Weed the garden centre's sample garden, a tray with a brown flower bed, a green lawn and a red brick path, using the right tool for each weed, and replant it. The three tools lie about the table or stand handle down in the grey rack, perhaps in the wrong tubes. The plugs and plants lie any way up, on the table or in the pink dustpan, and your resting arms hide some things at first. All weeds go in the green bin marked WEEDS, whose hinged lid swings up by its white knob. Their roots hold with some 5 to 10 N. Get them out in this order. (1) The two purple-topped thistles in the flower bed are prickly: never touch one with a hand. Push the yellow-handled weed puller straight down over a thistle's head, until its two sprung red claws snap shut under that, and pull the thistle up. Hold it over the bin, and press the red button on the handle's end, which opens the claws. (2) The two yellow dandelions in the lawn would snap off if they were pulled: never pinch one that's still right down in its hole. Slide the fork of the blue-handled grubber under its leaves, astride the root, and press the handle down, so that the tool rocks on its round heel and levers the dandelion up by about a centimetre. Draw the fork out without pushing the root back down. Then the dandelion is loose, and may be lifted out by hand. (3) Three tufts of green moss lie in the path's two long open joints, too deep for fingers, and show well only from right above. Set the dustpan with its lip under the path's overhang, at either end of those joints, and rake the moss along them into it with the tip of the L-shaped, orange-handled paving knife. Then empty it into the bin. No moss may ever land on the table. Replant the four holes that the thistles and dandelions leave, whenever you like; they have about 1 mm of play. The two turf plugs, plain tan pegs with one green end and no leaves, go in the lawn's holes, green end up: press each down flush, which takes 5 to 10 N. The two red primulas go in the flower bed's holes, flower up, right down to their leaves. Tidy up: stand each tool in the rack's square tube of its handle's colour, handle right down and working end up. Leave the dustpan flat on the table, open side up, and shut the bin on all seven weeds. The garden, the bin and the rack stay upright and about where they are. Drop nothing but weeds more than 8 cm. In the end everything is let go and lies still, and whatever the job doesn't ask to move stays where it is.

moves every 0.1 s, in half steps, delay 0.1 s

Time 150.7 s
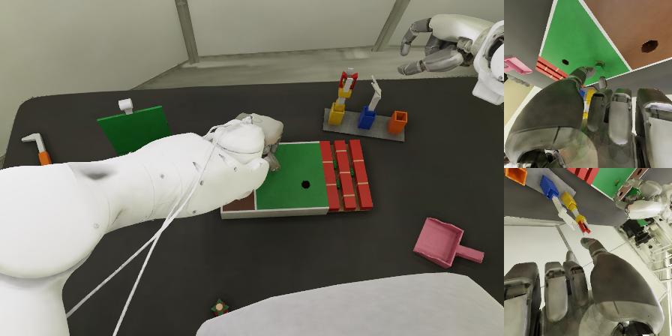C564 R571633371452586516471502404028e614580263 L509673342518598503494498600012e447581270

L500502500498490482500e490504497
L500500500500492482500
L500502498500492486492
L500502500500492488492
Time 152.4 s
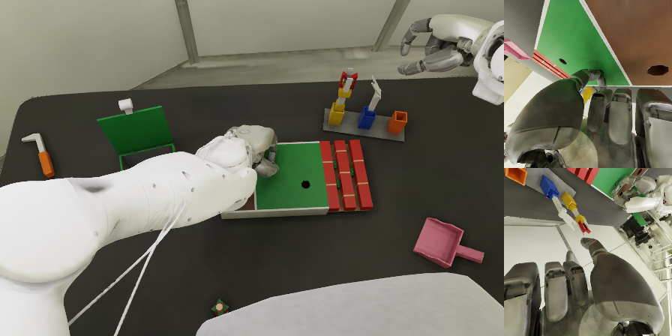C564 R571633371452586516471502404028e614580263 L510679342533594504485501599000e446588270

L500504498
L500504498
L500504500
L500504500
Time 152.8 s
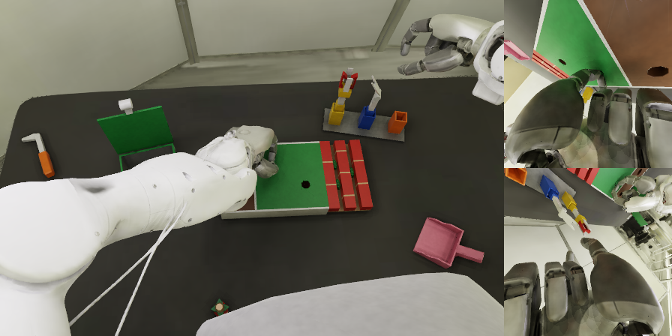C564 R571633371452586516471502404028e614580263 L510679342533594504485501599000e446588270

L500504498
L500504498
L500506500
L500506498
L500500500
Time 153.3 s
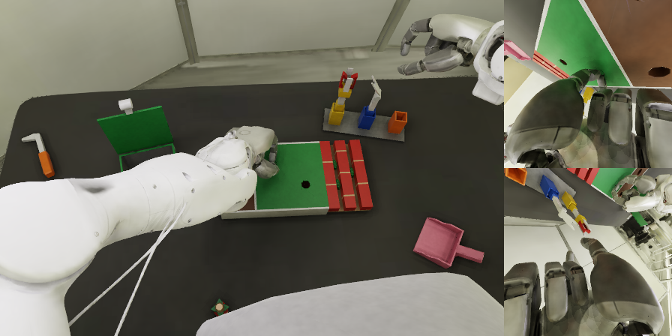C564 R571633371452586516471502404028e614580263 L510679342534594505485501599000e446588270

L500500500
L498504502
hold
hold
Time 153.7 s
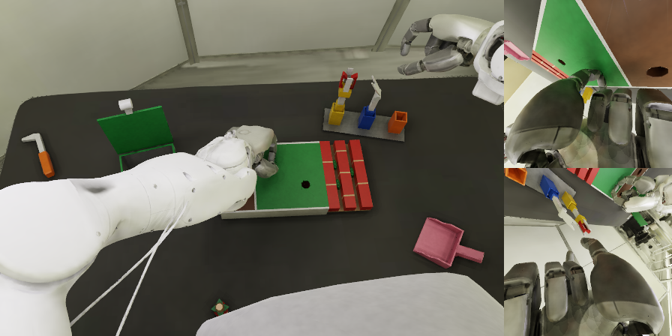C564 R571633371452586516471502404028e614580263 L510679343533594504485501599000e446588270

hold
L500486498
L500472498
L498470500
L500474500
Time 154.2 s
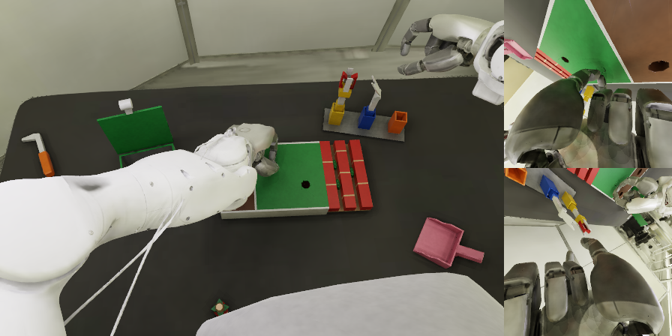C564 R571633371452586516471502404028e614580263 L510675342533594504486501599000e444585270

L500464502502500498514
L498452502502500498510
L498442502500498500518
L498434502500498500513
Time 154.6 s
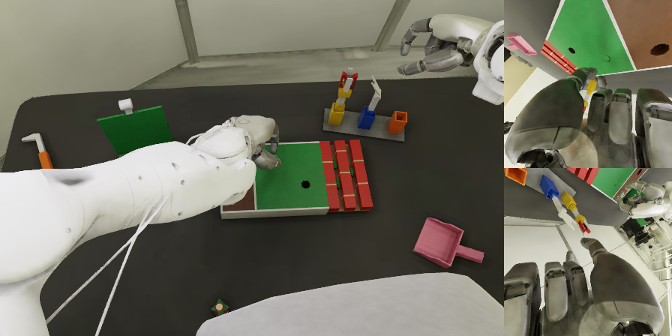C564 R571633371452586516471502404028e614580263 L510666342534594504486501599014e442580269

L497448504500500500512
L498464502500500500508e501468496
L500482500e504478499
L502492502
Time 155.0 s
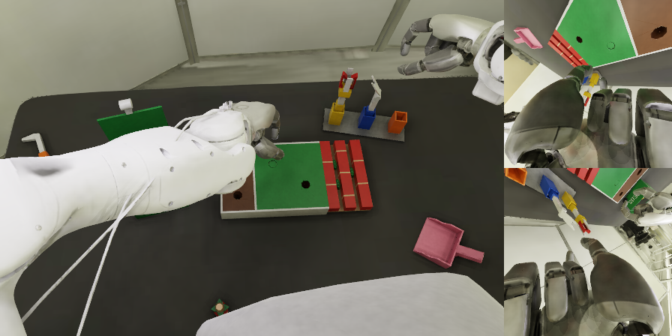C564 R571633371452586516471502404028e614580263 L510657342534594504485501599025e440573268

hold
hold
L495500495498500502500e500492498
L479502479493498505500e499474496
L455504458487496510500e498450488
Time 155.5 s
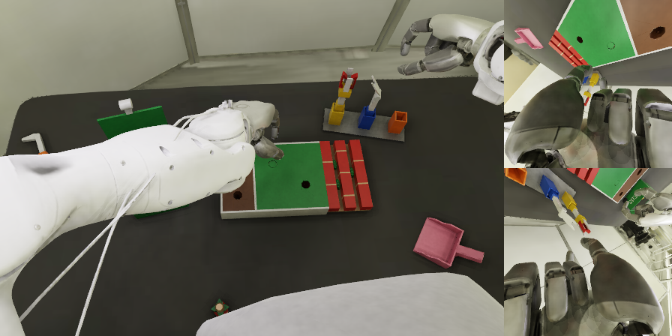C564 R571633371452586516471502404028e614580263 L506658338531595500484505599025e440567266

L427506442482490516500e495430479
L396504428477482519500e494418471
L370500418473474521500e493410459
L354490412473466519500e492410451
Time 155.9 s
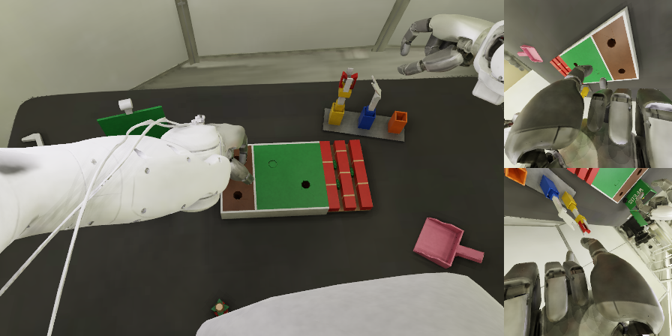C564 R571633371452586516471502404028e614580263 L486659324520597488471518594025e439554261

L353484406474460515500e491416444
L367478408478456511500e493426443
L392476415483458508500e495440447
L422480433487468504500e496458457
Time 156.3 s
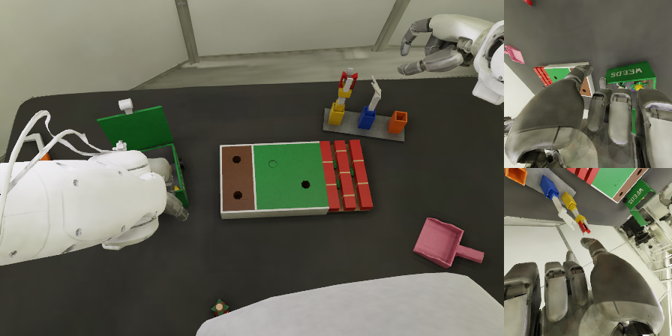C564 R571633371452586516471502404028e614580263 L458655303517596476442529576025e438539250

L455488460492480501500e495476473
L484494486498492500500e497492490
L498498500
hold
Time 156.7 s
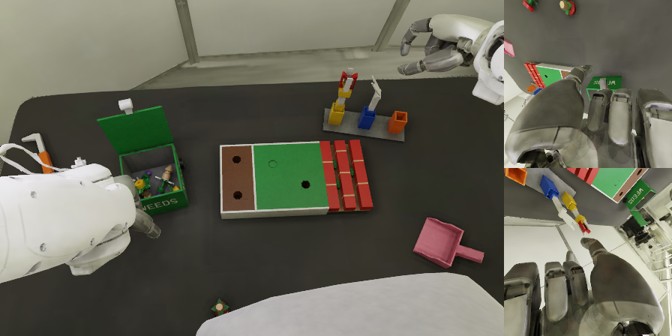C564 R571633371452586516471502404028e614580263 L452654298519595475435531569025e437534246

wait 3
L487512492498494502500e501504504
L448542469491474505500e502514516
L399572438485450510500e504528531
L359586407479434519500e505540539
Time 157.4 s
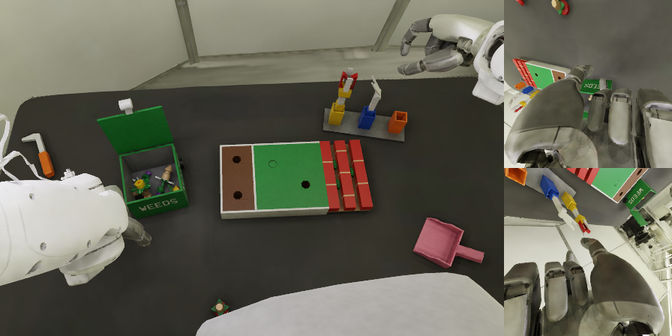C564 R571633371452586516471502404028e614580263 L441663291521594473421532553025e438538249

L334580379478428531500e505546541
L326558362481430540500e505550539
L340532364484438542500e504546533
L374510385487452537500e503538527
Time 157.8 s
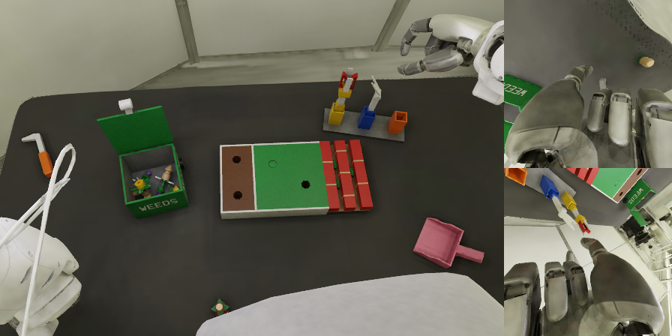C564 R571633371452586516471502404028e614580263 L405675262510594468401511501026e439546257

L425498428491472523500e504524515
L471498474497490510500e501510506
L494500497
hold
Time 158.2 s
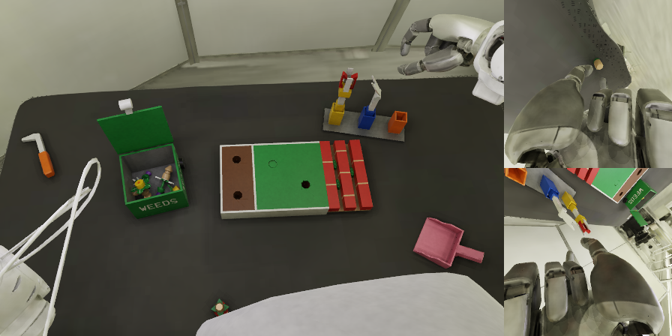C564 R571633371452586516471502404028e614580263 L395675254504594466401501489026e439551260

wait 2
L499510494
L499522490
L501516494
L501516494500500500506e512518514
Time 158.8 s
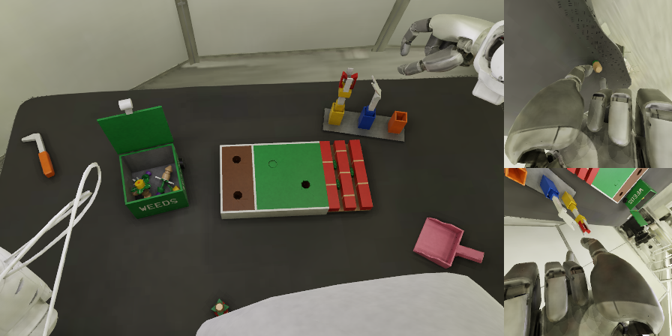C564 R571633371452586516471502404028e614580263 L395678252504594466401500488026e438553261

L501522492500500500506e512526518
L501514494
L501514496
L499520494
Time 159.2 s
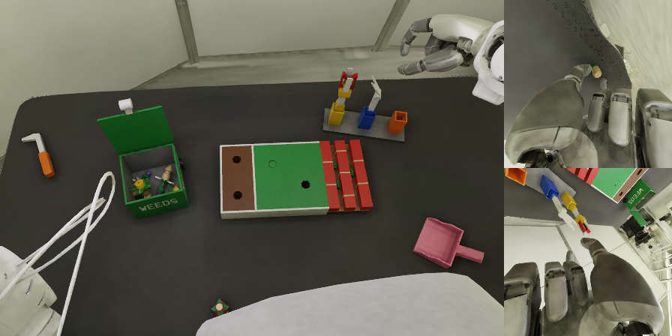C564 R571633371452586516471502404028e614580263 L395681251504594466401500488030e439557263

L501514494500500500468
L500504498500500500468
L500500500500500500488
L500500500500502498488
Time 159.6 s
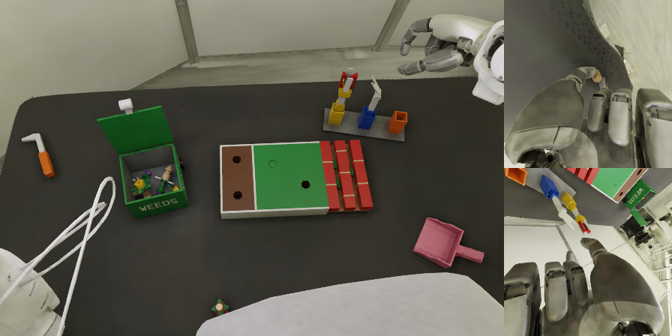C564 R571633371452586516471502404028e614580263 L395683250504594466401500488014e438558263

L500500500500502498488
L502482500
L502464500
L500450502
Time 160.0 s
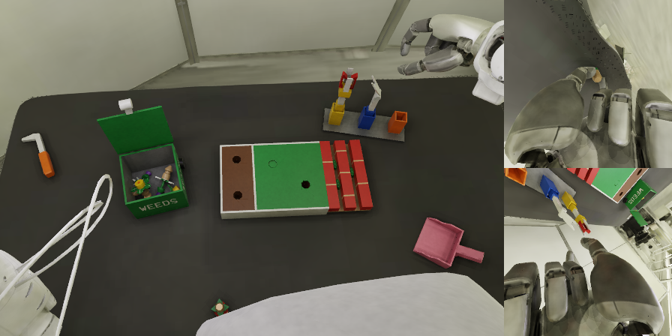C564 R571633371452586516471502404028e614580263 L395678250505594466401501489014e441553262

L500444502e534454488
L500438502e540450487
L500434502
L500450502
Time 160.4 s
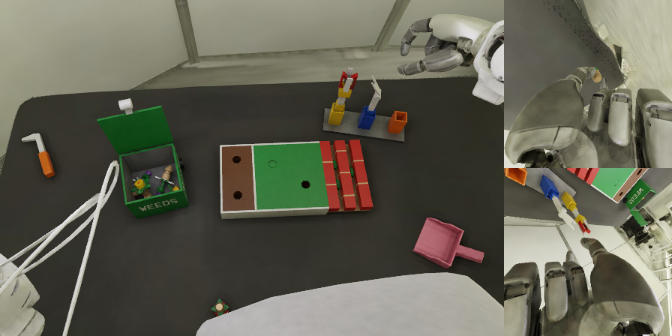C564 R571633371452586516471502404028e614580263 L395666250505594466401501489014e445545259

L500464502
L502482500
L502496500
L500500500
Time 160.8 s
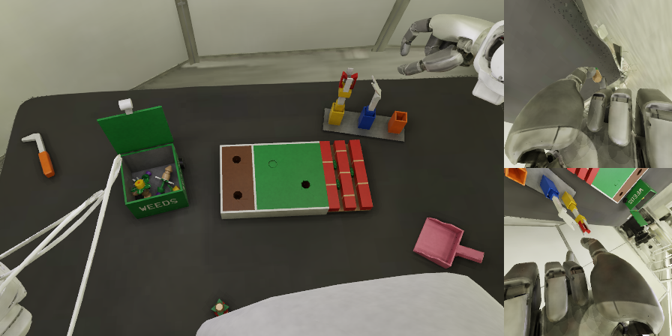C564 R571633371452586516471502404028e614580263 L396662250505594466401501489014e448540256

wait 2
L515506512501504494490e496498497
L553526545505514478490e479496491
L600540586509528461490e460496483
L640534617515540447490e447494475
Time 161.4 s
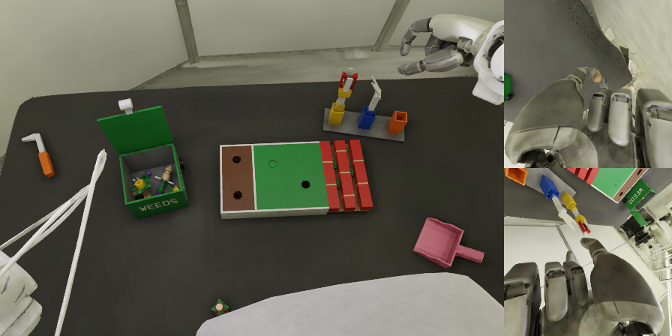C564 R571633371452586516471502404028e614580263 L407667260516593468402517501014e443540254

L665508639522548442490e438496468
L669472645527550445490e434498461
L657440642533550452490e439502460
L630420620533544462490e446504465
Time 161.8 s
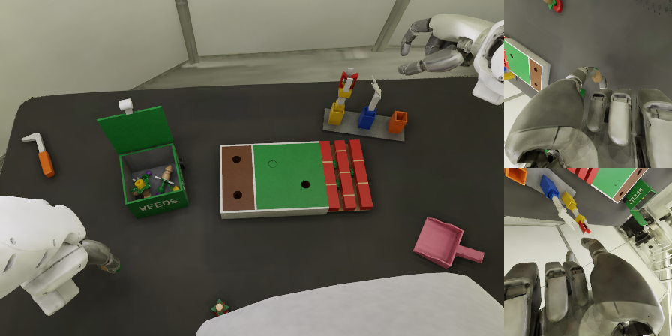C564 R571633371452586516471502404028e614580263 L445661294544586475427550547014e430540247

L591420591528532473490e458504470
L550448551516518486490e476504483
L518480518507506495490e491502493
L502496502
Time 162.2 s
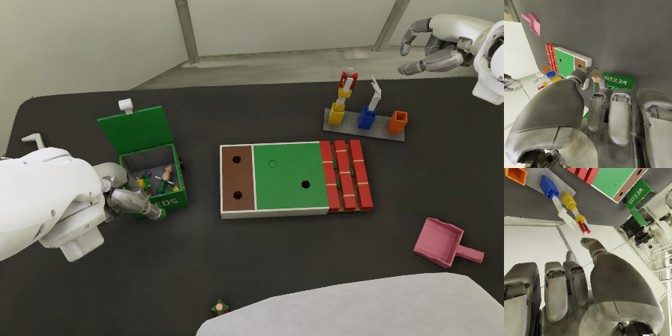C564 R571633371452586516471502404028e614580263 L455652304549584479438551560014e425540243

hold
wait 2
L506502503502504498490e500504502
L517504510506510497490e497510508
L534508521511516495490e494520513
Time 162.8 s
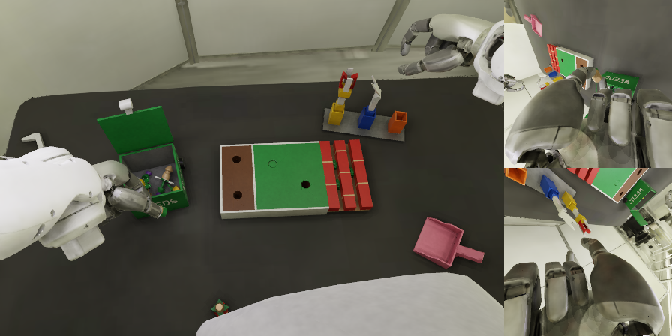C564 R571633371452586516471502404028e614580263 L457652305549584479441550563014e424542244

L553510529517524494490e493530521
L568508533523530491490e491538525
L582504537528534488490e489546525
L592500540532536484490e486554526
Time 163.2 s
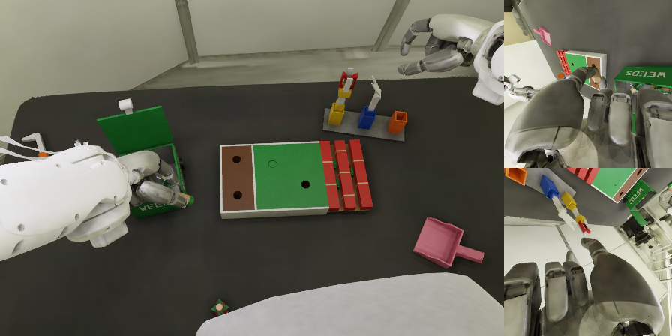C564 R571633371452586516471502404028e614580263 L471653313551585483460541582014e422550248

L596492539535538480490e487560524
L596482535539538477490e485564520
L591476530544536475490e484570516
L583468527546534476490e484572512
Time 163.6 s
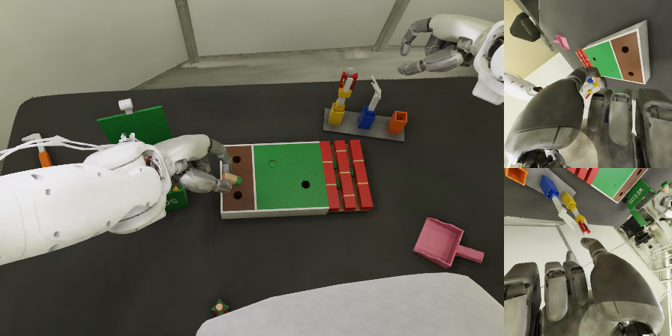C564 R571633371452586516471502404028e614580263 L492650321560579492492516598014e419563252

L570462523548532476490e485572506
L552462519549528478490e484570500
L534464517547524482490e485568494
L521466513544520486490e485564490
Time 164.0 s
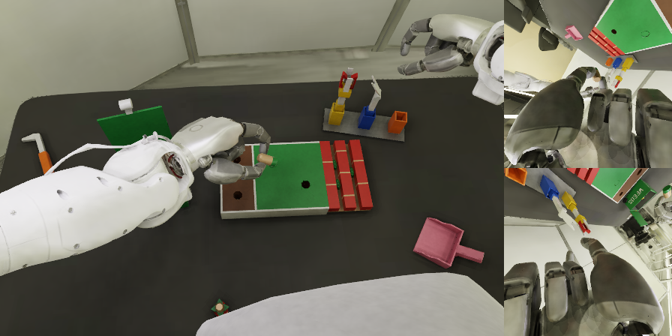C564 R571633371452586516471502404028e614580263 L505641326572569505514478597014e416578253

L507472509544516488490e486558486
L495480505539514491490e488550484
L488486502535510495490e488544484
L484494502531508498490e490536483
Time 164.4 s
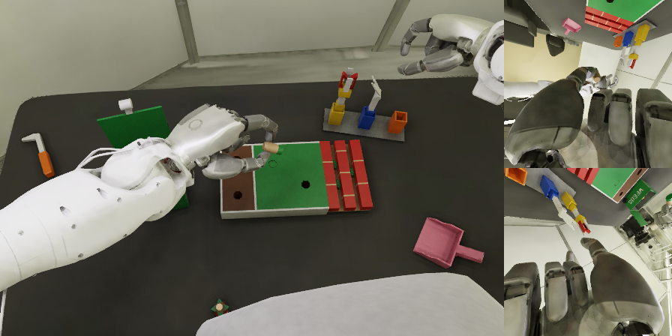C564 R571633371452586516471502404028e614580263 L505635327578561517522449583014e413589250

L484498500522506501490e492528487
L486500498516504500490e493520489
L490502501510502499490e497512494
Le500504498
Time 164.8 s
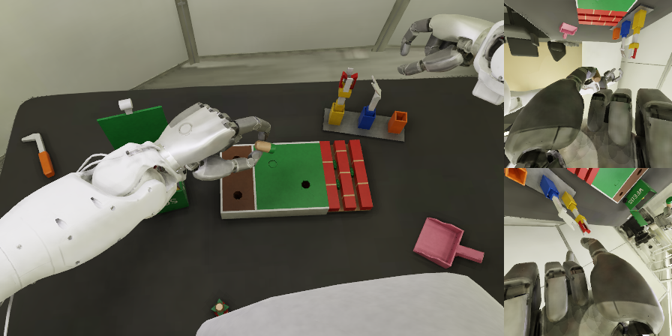C564 R571633371452586516471502404028e614580263 L502635328578558523524438575014e412594248

hold
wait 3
R500476500497498506500
R500452500492496511500
R500450502494496511500
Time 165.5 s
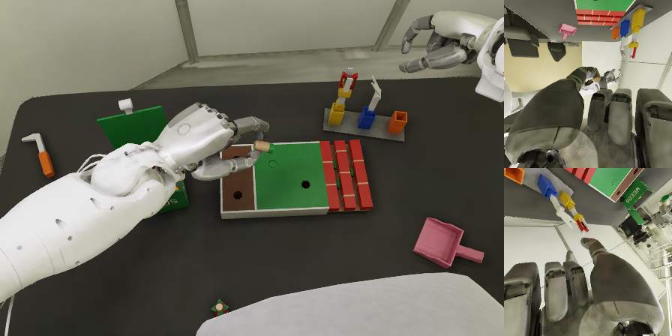C564 R571628371449585513472498404028e614579263 L502635328578558523524438574014e412594248

R498460500495496509500
R498480500497498506500
R498494500
hold
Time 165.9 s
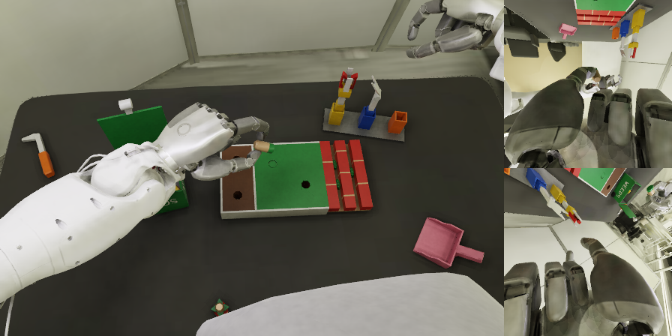C564 R570623371445583510474495404028e614578263 L502635328578558523524438574014e412594248

hold
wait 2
R487508494497498506500e498506502
R449530477489494521500e497522504
R406556451481488538500e497542504
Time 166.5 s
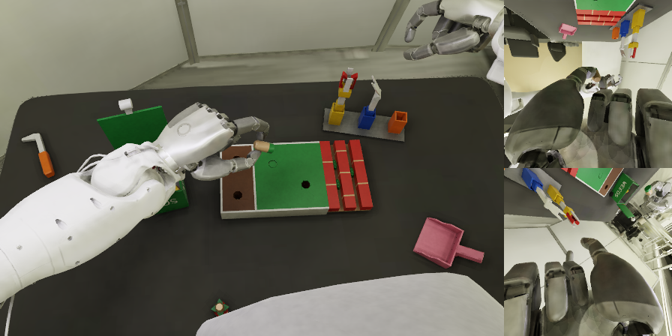C564 R566626369438579507476489403028e613581263 L502635328578558523524438574014e412594248

R374570427473484553500e496558501
R361566409465486566500e496572497
R360556397460490573500e495582491
R375540395456496577500e496586483
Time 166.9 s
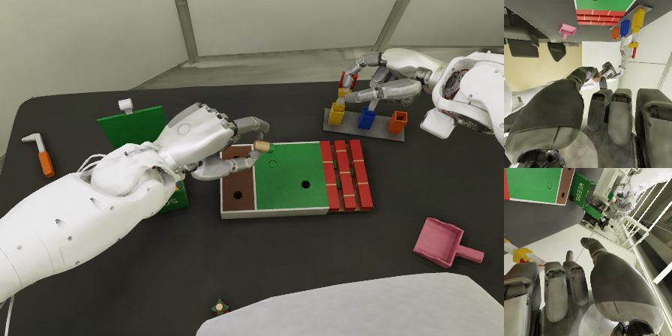C564 R535639350409539484499459409028e613595262 L502635328578558523524438574014e412594248

R400524404453502579500e497584475
R424512417454506575500e496580471
R450506437455510565500e496570467
R472504454461512551500e498558467
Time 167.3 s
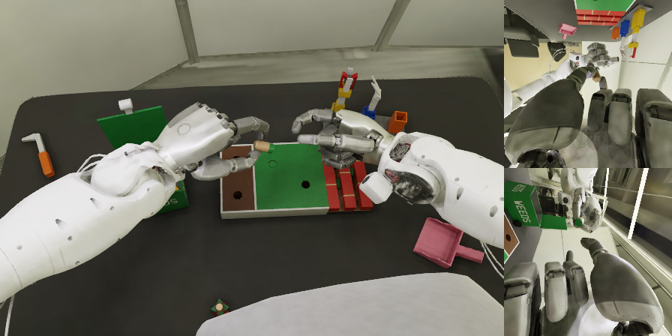C564 R516642331404473487527436428028e612612256 L502635328578558523524438574014e412594248

R486504470471512537500e499542474
R494504483483508522500e500524484
R499502494495502509500e499508494
hold
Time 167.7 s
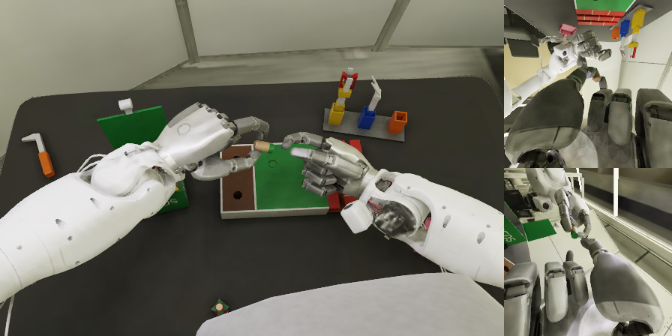C564 R515642327409459495534433434028e612617253 L502635328578558523524438574014e412594248

hold
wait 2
R490498497498504500500
R485496494498506500500
R487496494498506500500
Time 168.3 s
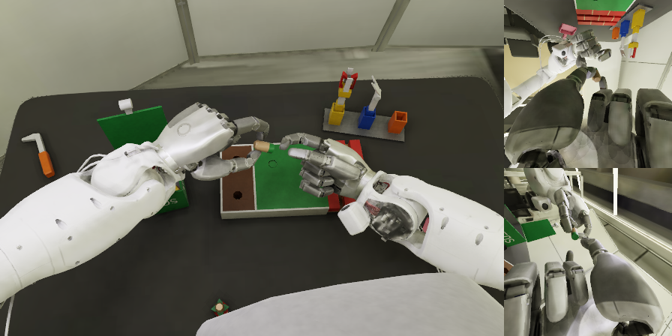C564 R513642326409459497532432434028e612618252 L502635328578558523524438574014e412594248

R488496496498506500500
R490498497498506500500
R490496499
R490496501
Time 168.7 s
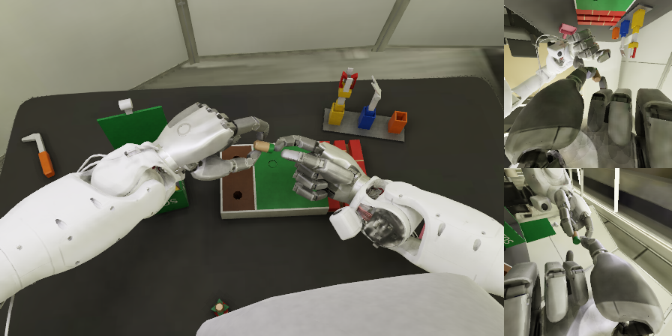C564 R510641326409459501530431434028e612618252 L502635328578558523524438574014e412594248

R490496501
R492496501
R492496501
R492496499
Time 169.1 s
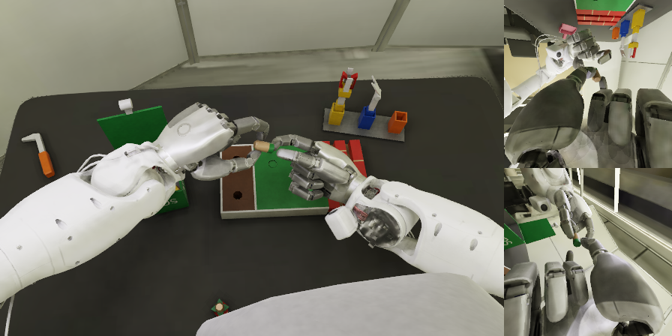C564 R508640326409459501530432434028e611618253 L502635328578558523524438574014e412594248

R494498499
R494498501
R494496501
R494496501
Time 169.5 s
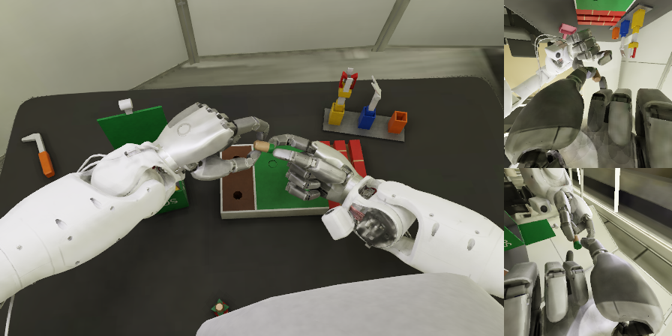C564 R507640326409459501530432434028e610619253 L502635328578558523524438574014e412594248

R492496501
R492496501
R494498501
R494498501
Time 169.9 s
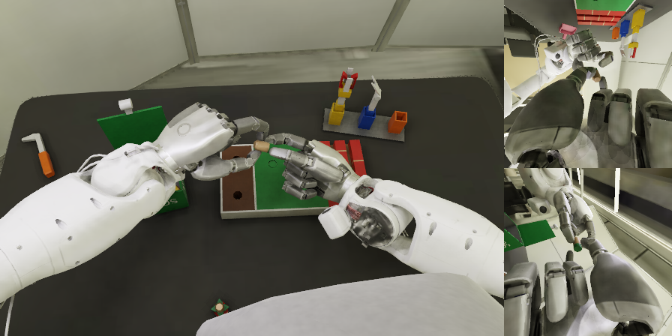C564 R506639326409459501530432434028e610619253 L502635328578558523524438574014e412594248

R496498501
R498498502498502500471
R500500500498502500471
R500500500500500498490
